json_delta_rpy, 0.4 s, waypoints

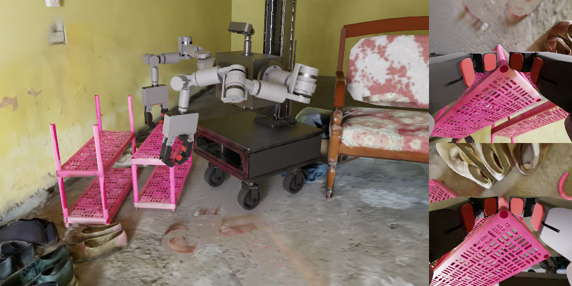R 223 -663 270, 0 -3 -100, -99 -11 1, 2. L 418 -43 273, 11 -14 -98, 99 8 10, 3. Camera 1239 1547 1042, -52 -78 -34, -83 56 0

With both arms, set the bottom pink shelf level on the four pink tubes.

{"right": {"position": {"x": 0.0, "y": 0.5, "z": 1.0}, "grip": 0.56}, "left": {"position": {"x": 1.1, "y": -0.7, "z": 1.4}, "rotation": {"roll": 0.1, "pitch": -0.1, "yaw": -0.2}, "grip": 0.57}}
